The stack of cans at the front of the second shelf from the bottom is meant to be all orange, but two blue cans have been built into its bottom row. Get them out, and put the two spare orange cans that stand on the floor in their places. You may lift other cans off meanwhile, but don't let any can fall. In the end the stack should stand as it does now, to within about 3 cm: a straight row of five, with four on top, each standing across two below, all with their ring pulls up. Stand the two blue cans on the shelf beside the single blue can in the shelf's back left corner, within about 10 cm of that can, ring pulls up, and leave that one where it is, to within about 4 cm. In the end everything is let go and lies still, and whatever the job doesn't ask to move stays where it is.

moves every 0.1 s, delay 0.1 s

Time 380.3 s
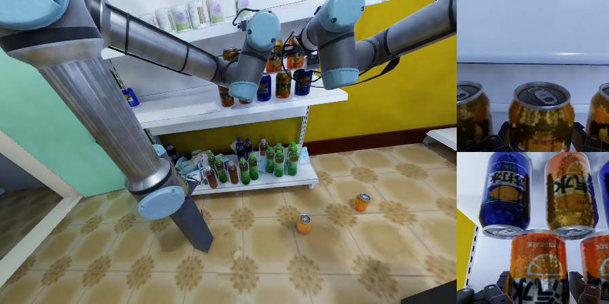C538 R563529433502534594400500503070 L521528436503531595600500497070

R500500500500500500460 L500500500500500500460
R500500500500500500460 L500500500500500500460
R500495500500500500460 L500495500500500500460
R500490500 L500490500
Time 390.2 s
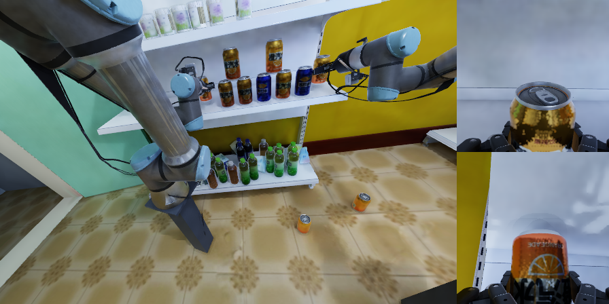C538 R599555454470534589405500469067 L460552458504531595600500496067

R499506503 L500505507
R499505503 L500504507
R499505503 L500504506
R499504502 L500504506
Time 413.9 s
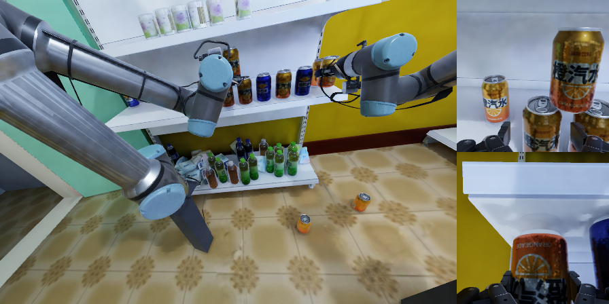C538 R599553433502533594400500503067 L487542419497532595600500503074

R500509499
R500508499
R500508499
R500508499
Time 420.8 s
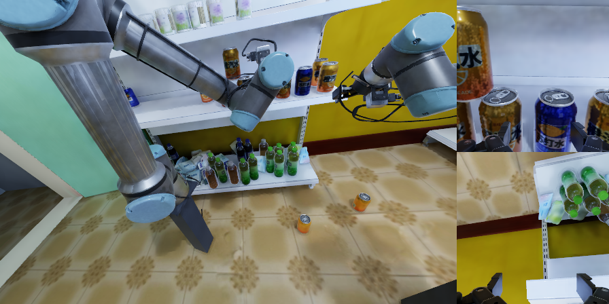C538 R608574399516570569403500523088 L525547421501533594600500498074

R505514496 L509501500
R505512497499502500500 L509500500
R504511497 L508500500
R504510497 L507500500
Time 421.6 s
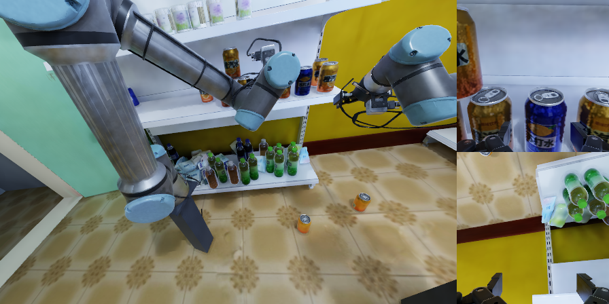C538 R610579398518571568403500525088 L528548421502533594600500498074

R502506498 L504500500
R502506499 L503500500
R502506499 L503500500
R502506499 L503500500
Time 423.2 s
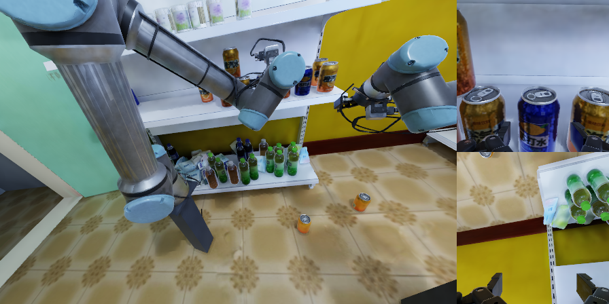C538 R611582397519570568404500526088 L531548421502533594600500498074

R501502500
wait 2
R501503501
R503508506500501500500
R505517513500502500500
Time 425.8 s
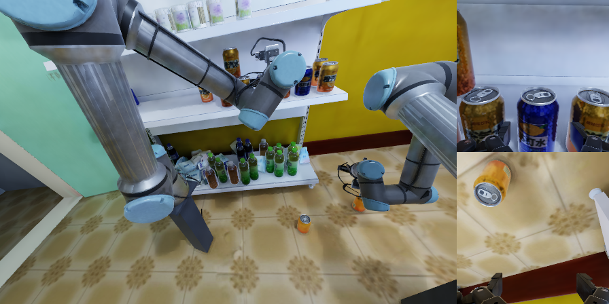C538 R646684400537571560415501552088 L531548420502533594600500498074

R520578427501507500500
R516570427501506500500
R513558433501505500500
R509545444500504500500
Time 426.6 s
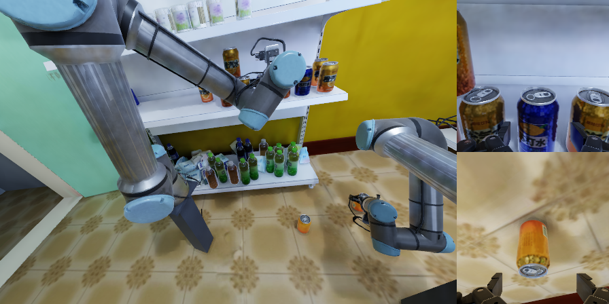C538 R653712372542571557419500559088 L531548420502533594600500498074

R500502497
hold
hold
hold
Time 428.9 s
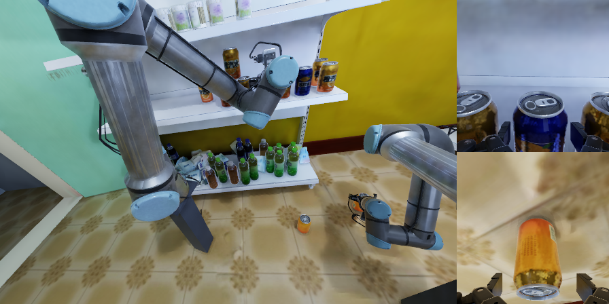C538 R662724382542570557420500560088 L531551431502533594600500498074

R504507506 L501502506
R504507505 L501502505
R503506505 L501502505
R503506504 L501502505
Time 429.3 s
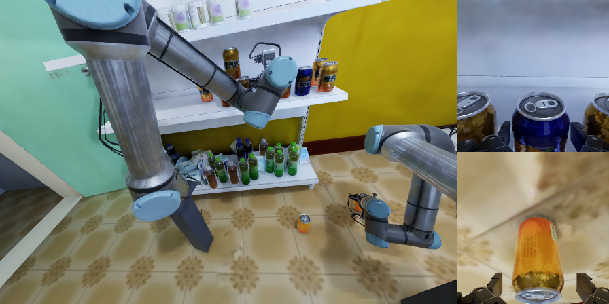C538 R663726383542570557420500560088 L531552433502533594600500498074

R502505504 L501501504
R502505503 L501501504
R502504503 L501501503
R501503502 L501501503
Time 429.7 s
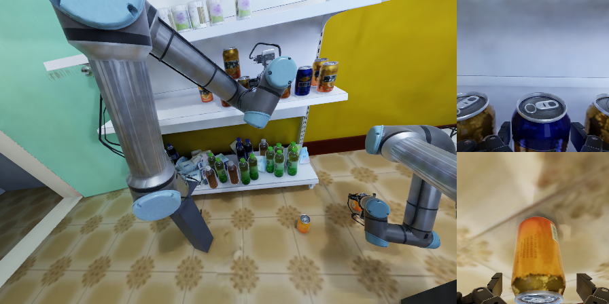C538 R664727384542570557420500560088 L531552434502533594600500498074

R501503502 L501501503
R501503502 L501501503
R501503502 L501501503
R501503502 L501501503
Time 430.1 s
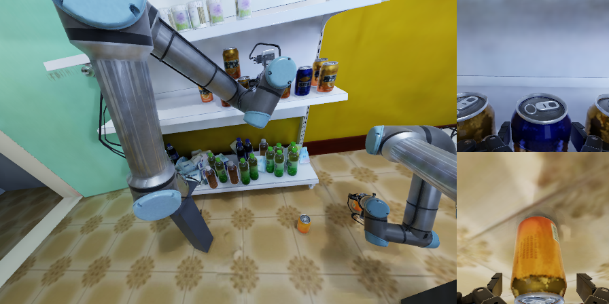C538 R664728385542570557420500560088 L531552434502533594600500498074

R501503503 L501501503
R502503503 L501501503
R502504503 L501501503
R502504502 L501501502
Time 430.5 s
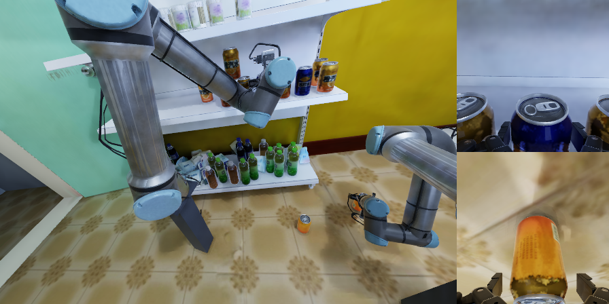C538 R665728386542570557420500560088 L531552435502533594600500498074

R501504502 L501501502
R501503502 L501501502
R500502501 L501501502
hold
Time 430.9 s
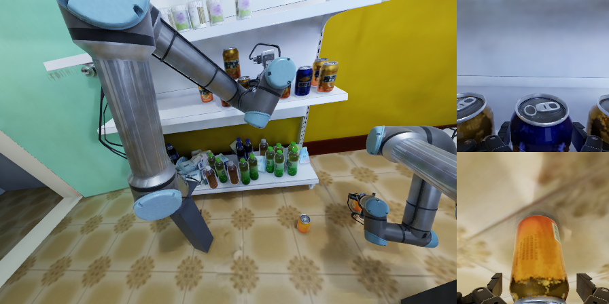C538 R665729386542570557420500560088 L531553435502533594600500498074

hold
hold
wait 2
R500500500500500500460 L500499500500501500460
R500500500500500500460 L500499500500501500460
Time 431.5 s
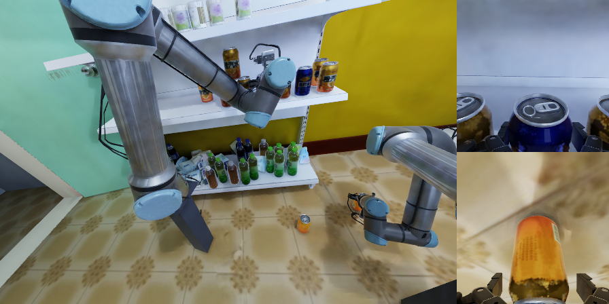C538 R665729386542571557420500559088 L532553436502533594600500498074

R500500500500500500460 L500499500500501500460
hold
R500500500500500500460 L499500499500500500460
R500500500500500500460 L499500499500500500460
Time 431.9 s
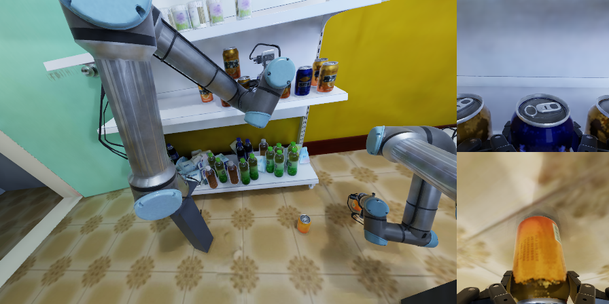C538 R665729386542571557420500559067 L532553436503533594600500497067

R500495500500500500460 L499494497500500500460
R500490500500500500460 L499489496
R500480500 L499482487
R501471502 L500477478
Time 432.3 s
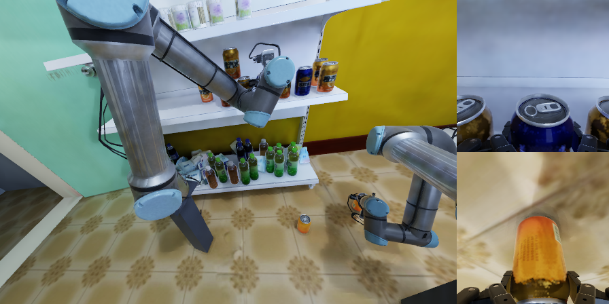C538 R665729386542571556420500559067 L531552435503533594600500497067

R501460502 L500471466
R501452502 L500467457
R501448502 L500465453
R501446502 L499464451
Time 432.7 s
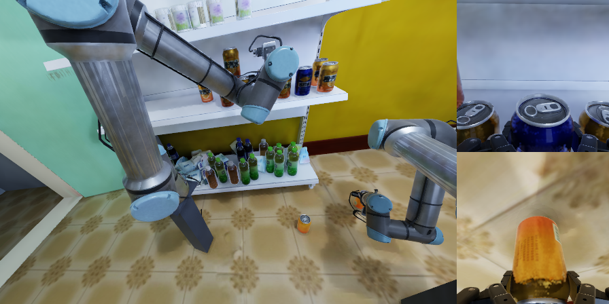C538 R665721386542571556420500559067 L531546428503533594600501497067

R501454502 L499469458
R500461501 L499474465
R500473501 L500482477
R500482501 L500488486
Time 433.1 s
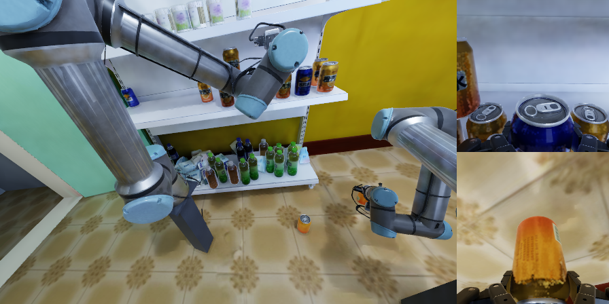C538 R665710386542571556420500559067 L531538418503533594600501497067

R500489502 L500493492
R500493502 L500496496
R501496502 L501497498
R500498501 L501498499
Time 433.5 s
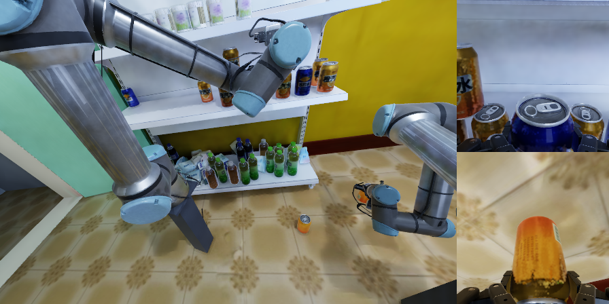C538 R665707386542571557420500559067 L531537415503533594600501497067

hold
hold
R500502500
R500502500
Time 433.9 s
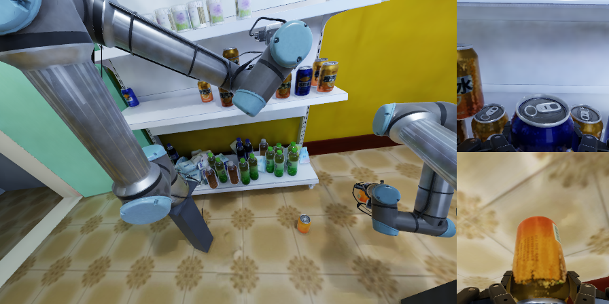C538 R665706386542571557420500559067 L531536415503533594600500497067

R500502500
R500502499
R500502499
hold
hold
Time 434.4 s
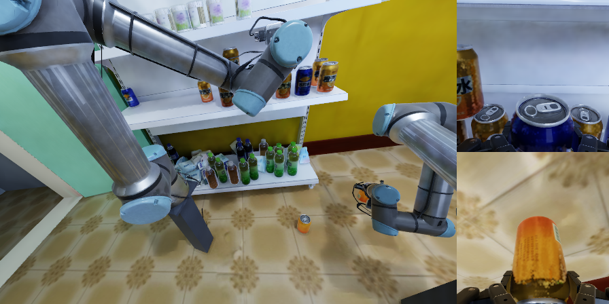C538 R665706387542570557420500559067 L531536415503533594600500497067

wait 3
R497495500 L494501500
R493490500 L489501500
R489485500 L483501500500499500490
R487481501 L480500500
R486480502 L478500501
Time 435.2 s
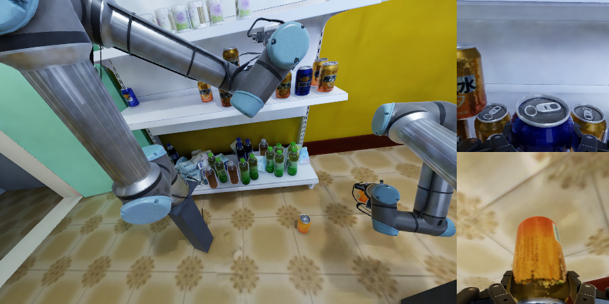C538 R664705386542571557420500559067 L529536415503533594600500497067

R485479502 L477500501
R485479502 L477500501500499500490
R485478501 L477500500
R485478501 L477500500500498500490
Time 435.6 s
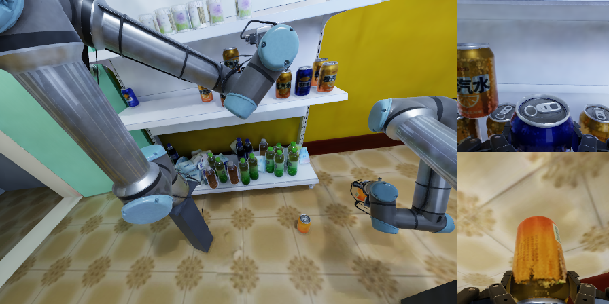C538 R661701386542571557420500559067 L524537415502533594600500498067

R485478501 L477500500
R485479502 L476500500
R484479502 L476500500
R484479502 L476500500501499499490
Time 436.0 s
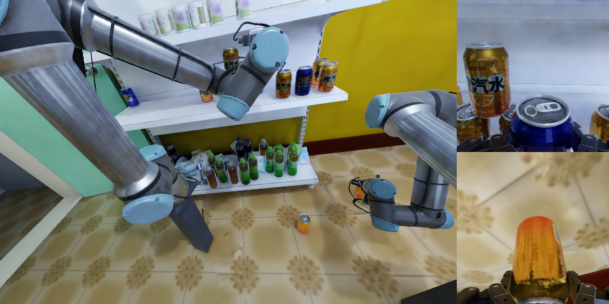C538 R657696386542571557420500559067 L518537415501533594600500499067

R484478502500499500490 L477500500
R484478501 L477500501500499499490
R485478501 L477500501500498500490
R485479501 L477500501
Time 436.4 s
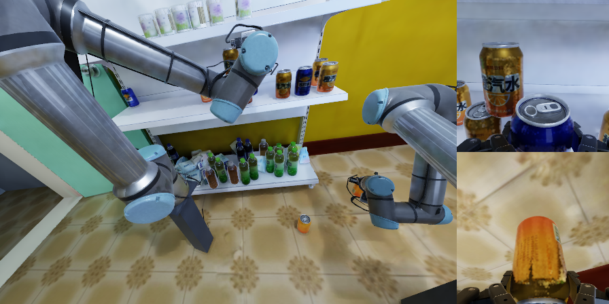C538 R653691387542571557419500559067 L513537416500533594600500500067

R485479502 L476500500
R484479502501499500490 L476500500
R484479502 L476500500
R484479502 L477500500500499500490
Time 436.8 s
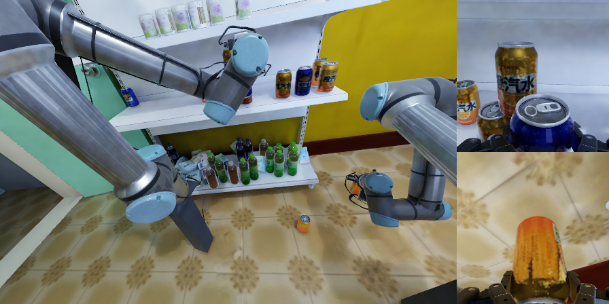C538 R650687387541571557419500559067 L507537416499533594600500501067

R484478502501498500490 L477500500
R484478502 L477500500
R484478502 L477500500500498500490
R484479502 L477500500
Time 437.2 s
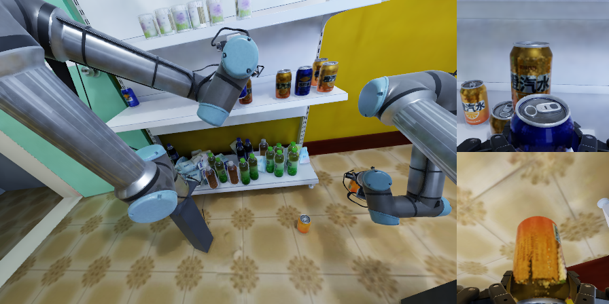C538 R646682387541571558418500557067 L502537416498533594600500502067

R484479502 L477501501
R484479502500499500490 L477501501
R484479502 L477501501500499500490
R484479502500498500490 L476500501
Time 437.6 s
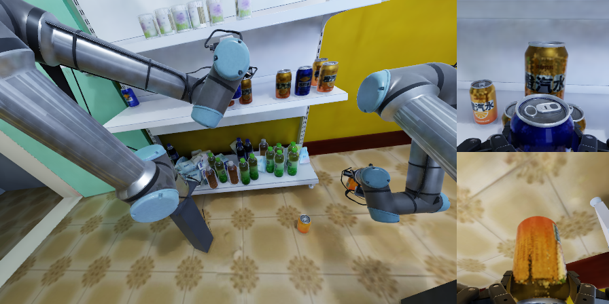C538 R642677388540571558418500557067 L496537416497533594600500503067

R484479502 L476500501500498499490
R484479502 L476500501
R484479502500498500490 L477501501
R484479502 L477501501500498500490
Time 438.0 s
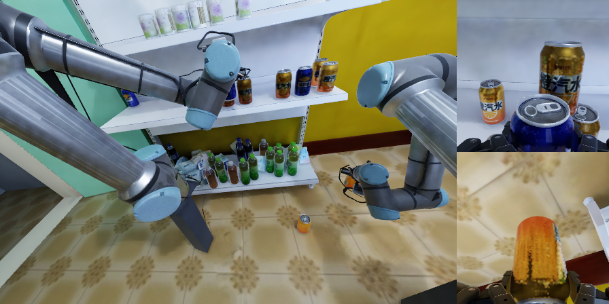C538 R638673388539571559417500556067 L491537416496533594600500504067

R484479503 L477501502500497500490
R484479503500498500490 L477501503500497500490
R484479503 L477501504500497500490
R484479503501498500490 L477501504500497500490
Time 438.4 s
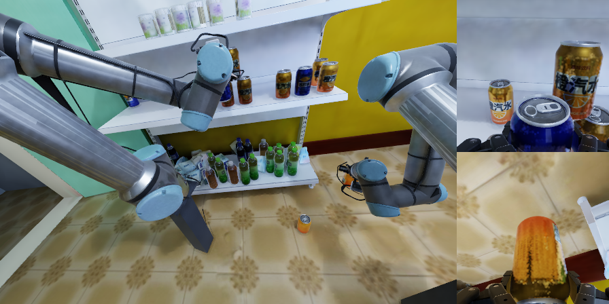C538 R635668389538571559416500555067 L485538417494533594600500506067

R484479502501498500490 L477501504500496500490
R484479502501497500490 L477501504501496500490
R484479502 L477501504501496500490
R483479502 L478501505500496500490
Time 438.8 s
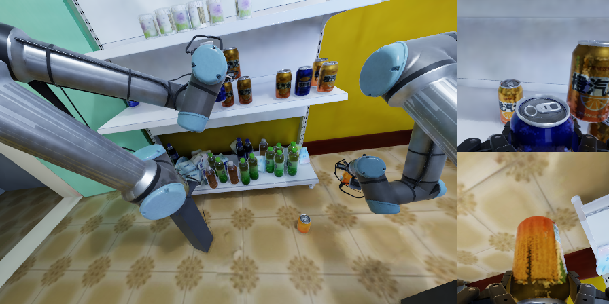C538 R631663389537571560415500553067 L480538418491533594600500509067

R483479503500498499490 L478501506500496500490
R483479503500498499490 L478501507500495500490
R483479503500497500490 L478501508500495500490
R484479503 L478501508500495500490
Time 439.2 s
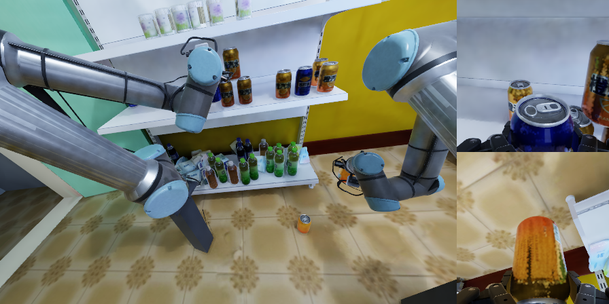C538 R627659390536571560414500551067 L475538419488533594599500513067

R484479503 L478501508500495500490
R483479503501497500490 L478501508500495500490
R483480503 L478501508500495500490
R483480502 L479501508500494500490
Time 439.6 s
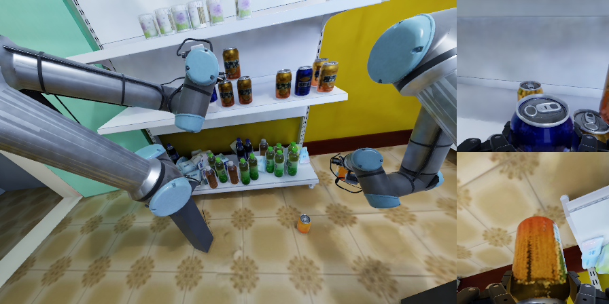C538 R623654391535571561413500549067 L469539422484533593599500517067

R483480502500498500490 L479501508500494500490
R484479502500497500490 L479501509500495500490
R484479503 L479502509500495500490
R484479503 L478501509500495500490
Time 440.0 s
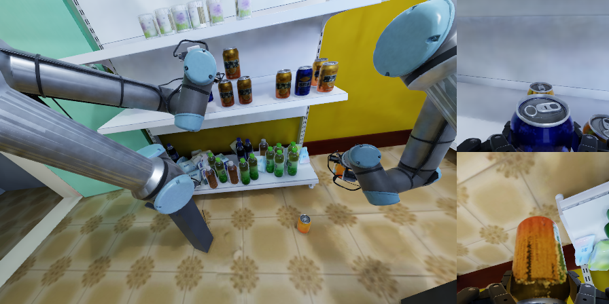C538 R619650391534571562412500548067 L464539424480533592598500522067

R483479503500497500490 L478501509500495500490
R483479503 L478501509500495500490
R483479503 L479501509500495499490
R483479502501497500490 L479501509500495499490
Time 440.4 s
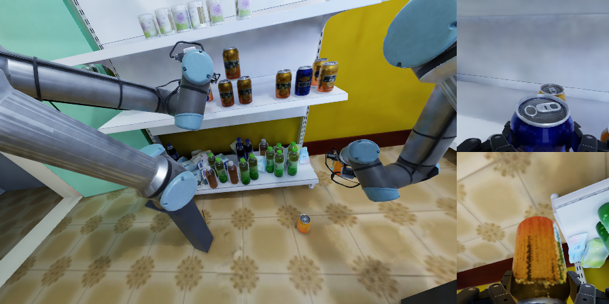C538 R615645392532571562411500546067 L459539426476533591597500526067

R483479502 L479501509500495500490
R483479503 L479501509500495500490
R483479503501497500490 L479501509501496500490
R484479503 L479501509501496500490
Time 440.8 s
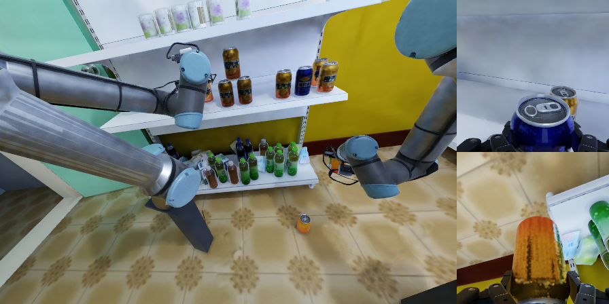C538 R612641392531571563410500544067 L454540428472533590596500530067

R483479503 L479501509501496500490
R483479503500497500490 L479501509500496500490
R483479503 L479501509500496500490
R483479503 L479501509500496500490
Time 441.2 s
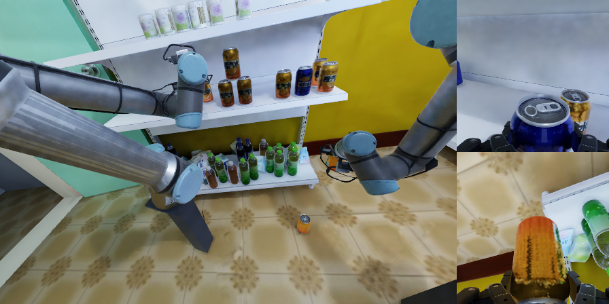C538 R608636393530571564409500542067 L449540430469533589595500533067

R483479503500497500490 L479502509500496500490
R483479503 L479502509500496500490
R483479503 L479502510500496500490
R483479503501497500490 L479501510500496500490
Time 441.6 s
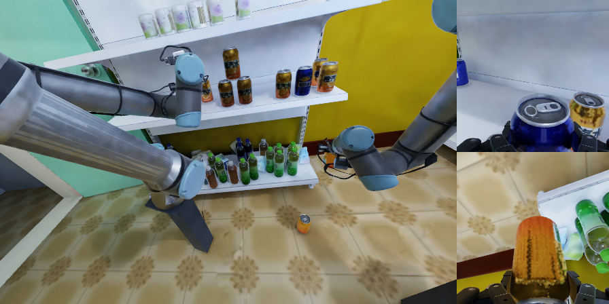C538 R604632393529571564408500540067 L444540433466533588593500536067

R483479504 L479501510500496500490
R484478504 L479501510500497500490
R484479504501497500490 L479501509500497500490
R484478503 L480501509
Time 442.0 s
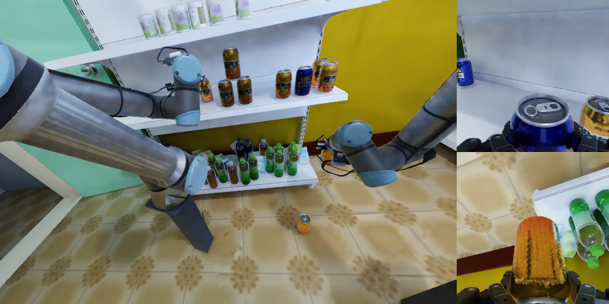C538 R600627394527571565408500538067 L439541435463533587592500539067

R483479503 L480501509
R483479503500497500490 L480501510500498500490
R483479503 L480502510
R483478503500497500490 L480502510
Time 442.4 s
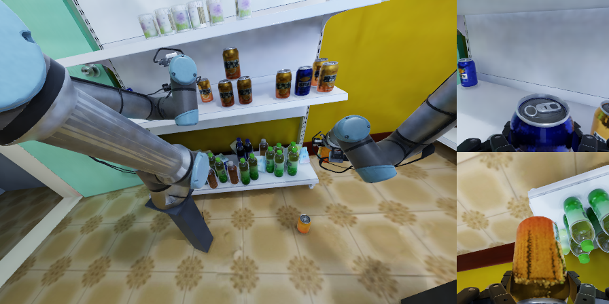C538 R596623395526571565407500536067 L434541438462533586592500540067

R483478503 L480502510501498500490
R483478503501497500490 L479502510
R483479503 L480501510
R483479503 L480501510
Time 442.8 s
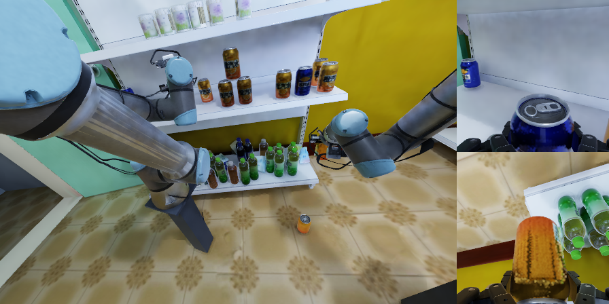C538 R592618395525571566406501534067 L430542440461533586591500542067

R483479503501497500490 L480501510
R483479503 L480502510
R483478503 L480502511
R483478503500497500490 L480502511
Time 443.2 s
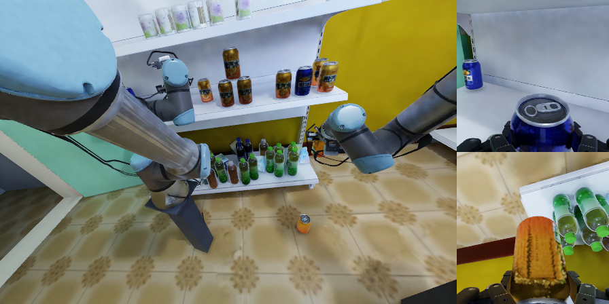C538 R589614396523571567405501532067 L425542443460532586591500542067

R483478503 L480502511
R483478503501497500490 L480502511
R483479503 L481502510
R483479503501497500490 L481502510500501500490
